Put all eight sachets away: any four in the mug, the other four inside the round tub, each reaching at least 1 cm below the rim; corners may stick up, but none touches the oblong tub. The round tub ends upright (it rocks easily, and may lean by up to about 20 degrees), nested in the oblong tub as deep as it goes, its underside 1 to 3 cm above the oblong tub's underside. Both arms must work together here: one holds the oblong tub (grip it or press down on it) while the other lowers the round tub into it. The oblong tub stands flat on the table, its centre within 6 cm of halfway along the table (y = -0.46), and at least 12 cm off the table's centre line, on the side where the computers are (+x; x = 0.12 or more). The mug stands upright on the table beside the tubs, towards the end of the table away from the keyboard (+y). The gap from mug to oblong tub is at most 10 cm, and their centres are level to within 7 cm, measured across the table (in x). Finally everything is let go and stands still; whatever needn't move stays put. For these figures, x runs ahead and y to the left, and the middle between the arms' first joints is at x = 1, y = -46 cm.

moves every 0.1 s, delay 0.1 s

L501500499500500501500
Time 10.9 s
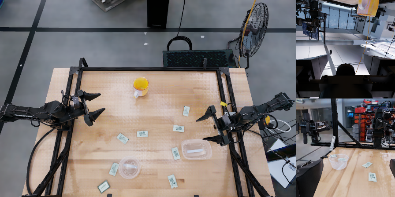C565 R555705304402499478478501598080 L446702338593496537464514592080

L502502498502501503500
L505504495504503507500
L507507493505504511500
L510508490506507515500
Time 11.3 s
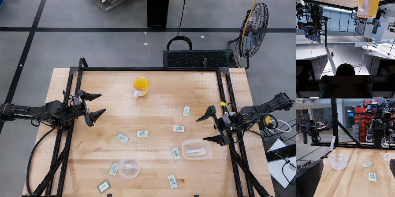C565 R555705304402499478478501598080 L448703336594502534466508594080

L512511488507508517500
L514514486508509520500
L515517484509511521500
L516520484509512523500
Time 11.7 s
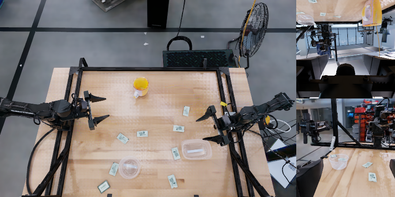C565 R555705304402499478478501598080 L453709331594524523478490597080

L516523481508514524500
L516526480508515525500
L515529480507515525500
L514531480505516525500
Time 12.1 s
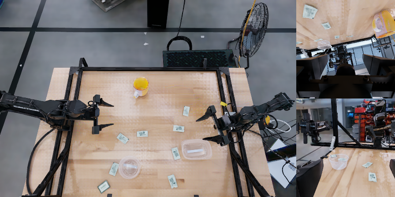C565 R555705304402499478478501598080 L459720323583555509505476597080

L512532480504516524500
L509534480503516523500
L507534481502516522500
L506533482500515521500
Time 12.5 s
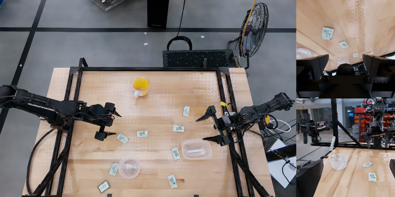C565 R555705304402499478478501598080 L463734315562579496534479592080

L504533484499513520500
L502530485499512518500
L500528487499511516500
L499524489498509514500
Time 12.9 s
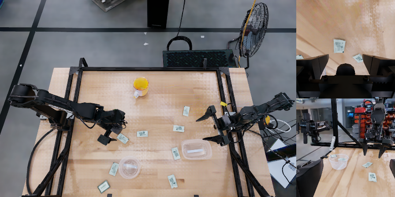C565 R555705304402499478478501598080 L463746309538592486553491584080

L499520491498507511500
L498515494498505508500
L499509497499503504500
L499503499
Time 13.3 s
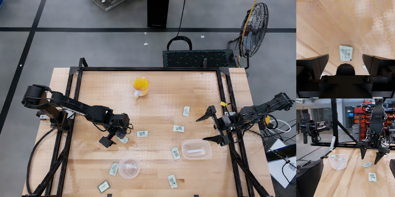C565 R555705304402499478478501598080 L462752306526595481559500580080

hold
hold
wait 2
L500502500500500500471
L500504500500500500471
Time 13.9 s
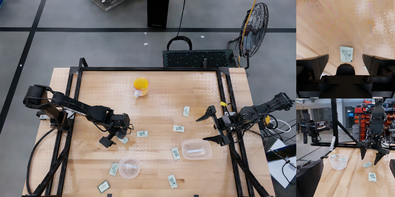C565 R555705304402499478478501598080 L462752306526595481560500580069

L500505500500500500482
L500506500
L500505500
L499505500
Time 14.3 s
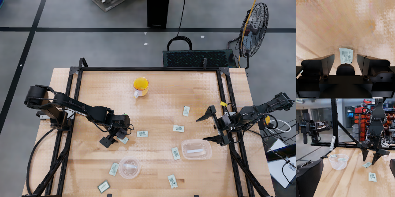C565 R555705304402499478478501598080 L463754306526595481560500580052

L500505500
L500505500
L500505501
L500505501
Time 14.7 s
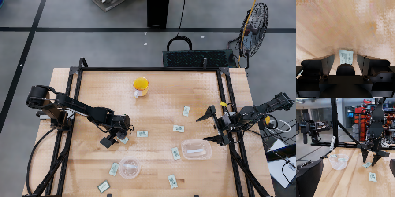C565 R555705304402499478478501598080 L463755306526595481560500580052

L500500500
L500500500
hold
hold
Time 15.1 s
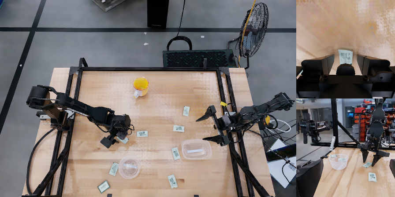C565 R555705304402499478478501598080 L463755306526595481560500580051

L499502500500500500488
L499502500500500500488
L499502500500500500480
L498502500500500500485
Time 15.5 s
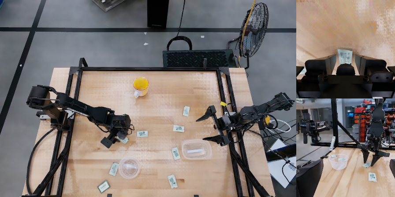C565 R555705304402499478478501598080 L464755306527594481560500580036

L499502500500500500491
L499502501
hold
hold
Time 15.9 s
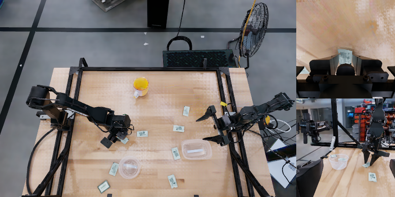C565 R555705304402499478478501598080 L464755306527594480560500580029

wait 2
L501491495498504498500
L502481489495507495500
L507472477493509493500
L512467469492509492500
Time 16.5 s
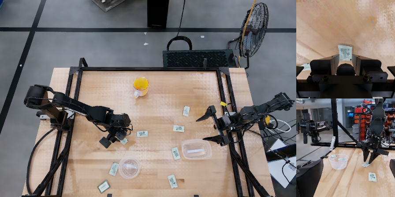C565 R555705304402499478478501598080 L464750302530592473566501575027

L513467464492510492500
L512468463493510492500
L513469463493509493500
L513469462493509493500
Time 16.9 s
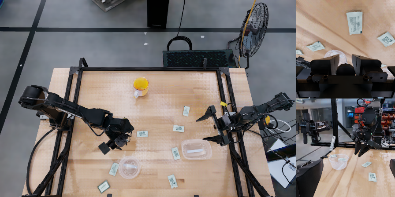C565 R555705304402499478478501598080 L469737287534585460575501566027

L513471462492509493500
L514471462492509492500
L508482477496505495500
L503493493
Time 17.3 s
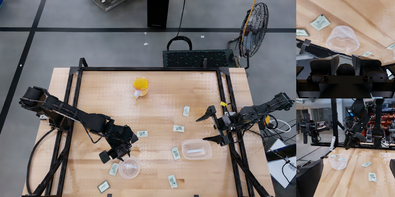C565 R555705304402499478478501598080 L474727273536578448582500557027

hold
hold
hold
L484487509500500500522
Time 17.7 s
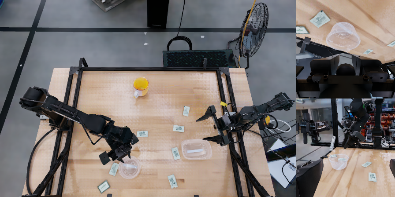C565 R555705304402499478478501598080 L474727274536578449582500557027

L467474518500500500522
L459467522499500500514
L459468521
L476481513
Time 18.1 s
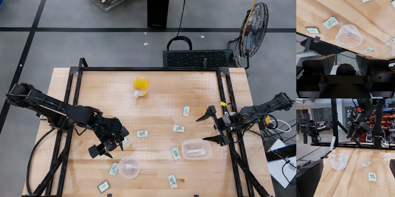C565 R555705304402499478478501598080 L460715282536577448582500558049

L492495504
hold
hold
hold
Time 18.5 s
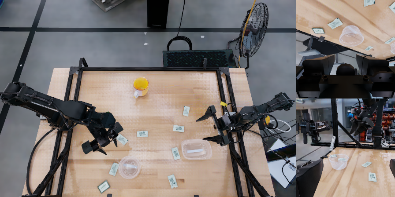C565 R555705304402499478478501598080 L458714283536577448582500557049

hold
L505511506503498502500
L514540522508491507500
L519572541514484513500
L513588553516480516500
L503580551515482515500
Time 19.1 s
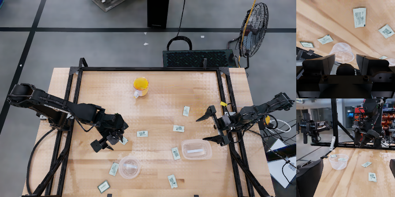C565 R555705304402499478478501598080 L463738296531590468570501571049

L496555536510488511500
L497523516505495504500
L499504503
hold
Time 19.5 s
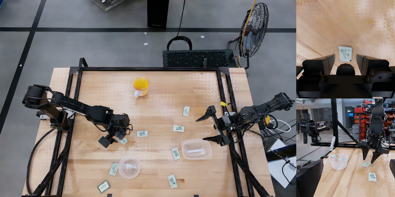C565 R555705304402499478478501598080 L462751305526594480563500578049

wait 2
L501502500
L501504500
L500505500
L500504500
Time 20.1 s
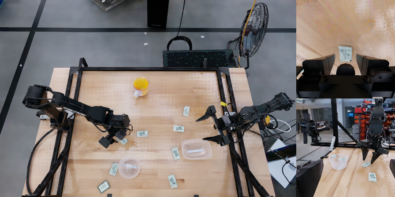C565 R555705304402499478478501598080 L462752305526594480563499578049

L500504500
L500505501
L500505501
L500505500
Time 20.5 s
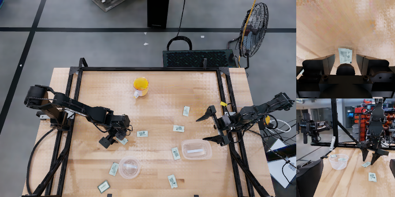C565 R555705304402499478478501598080 L462754305526594480562499578049

L500505500
L500505500
L500505501
L500500500
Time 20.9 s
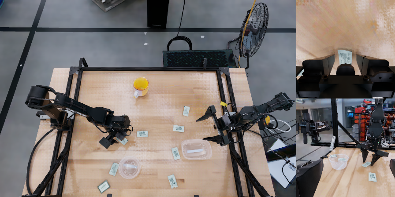C565 R555705304402499478478501598080 L463755305527594479562499578049

L500500500
hold
hold
L500502500500500500491
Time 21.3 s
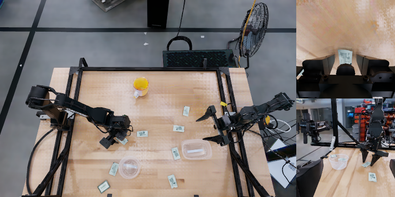C565 R555705304402499478478501598080 L463755305526594480563499578049

L500503500500500500491
L500502501500500500480
L498502501500500500485
L498502500500500500491
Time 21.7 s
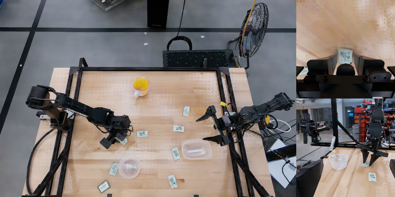C565 R555705304402499478478501598080 L463755305527594479563500578031

L498502500
L498502501
L498502501
L500492496498503499506
L502482490495506496500
